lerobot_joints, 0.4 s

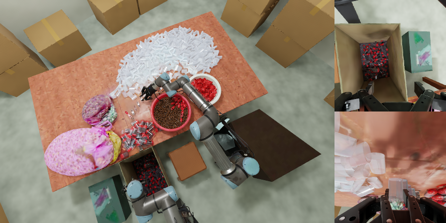R joints 84 -16 25 -110 -39 -79, 956 -72 65, 20 75 -63, -97 23 -2, 35. L joints 73 -101 117 -107 -78 6, 438 370 217, 8 19 -98, 37 91 21, 87. Camera 419 96 1349, 22 -19 -96, -66 -75 0
{"right_j1.pos": 83.8, "right_j2.pos": -15.7, "right_j3.pos": 25.3, "right_j4.pos": -110.1, "right_j5.pos": -39.4, "right_j6.pos": -78.5, "right_grip.pos": 40, "left_j1.pos": 73.3, "left_j2.pos": -100.9, "left_j3.pos": 117.0, "left_j4.pos": -107.3, "left_j5.pos": -78.0, "left_j6.pos": 5.6, "left_grip.pos": 100}

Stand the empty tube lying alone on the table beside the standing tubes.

{"right_j1.pos": 84.1, "right_j2.pos": -14.2, "right_j3.pos": 23.2, "right_j4.pos": -109.0, "right_j5.pos": -39.0, "right_j6.pos": -77.1, "right_grip.pos": 14, "left_j1.pos": 73.3, "left_j2.pos": -100.9, "left_j3.pos": 117.0, "left_j4.pos": -107.3, "left_j5.pos": -78.0, "left_j6.pos": 5.6, "left_grip.pos": 100}
